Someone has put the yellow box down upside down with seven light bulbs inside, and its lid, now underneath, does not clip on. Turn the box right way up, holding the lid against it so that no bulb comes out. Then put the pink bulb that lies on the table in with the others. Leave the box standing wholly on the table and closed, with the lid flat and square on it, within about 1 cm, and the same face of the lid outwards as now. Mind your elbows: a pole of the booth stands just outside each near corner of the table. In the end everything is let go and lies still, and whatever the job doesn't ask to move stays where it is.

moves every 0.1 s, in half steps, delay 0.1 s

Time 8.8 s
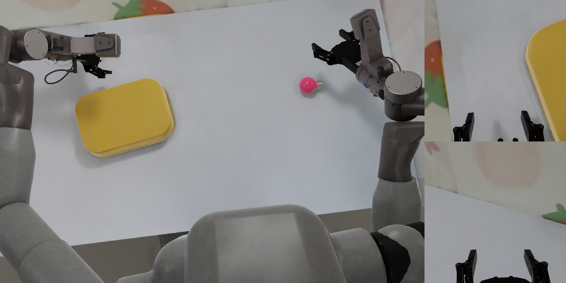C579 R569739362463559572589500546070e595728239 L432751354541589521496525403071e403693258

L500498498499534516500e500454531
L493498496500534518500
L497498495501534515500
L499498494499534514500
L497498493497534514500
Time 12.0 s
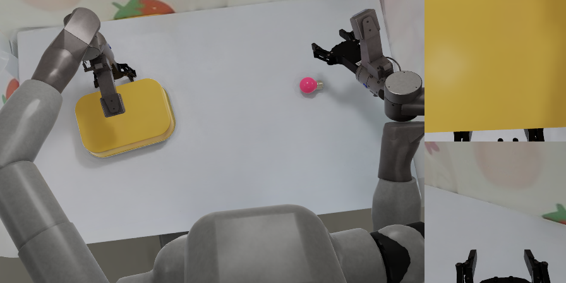C579 R569739362463559572589500546070e595728239 L433770343501600495404500472071e413670276

L503502486
L505500485
L505498485
L504498480500496500500
L502500478500494500500
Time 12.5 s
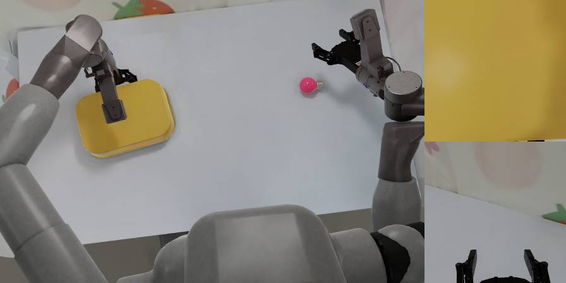C579 R569739362463559572589500546070e595728239 L434770339501600495404500471071e409669273

L503502466500492500500
L504500458500488500500
L507500446500486500500
L510500441500484500500
L514500429498482498500
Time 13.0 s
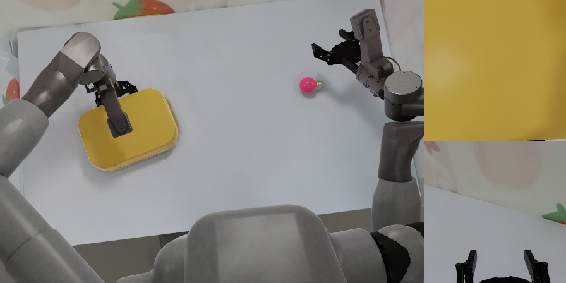C579 R569739362463559572589500546070e595728239 L435770328501600496408499460071e402667267

L519500426498480498500
L512500449500488500500
L527500454500504500500
L538500451500516500500
L533500460498514500500
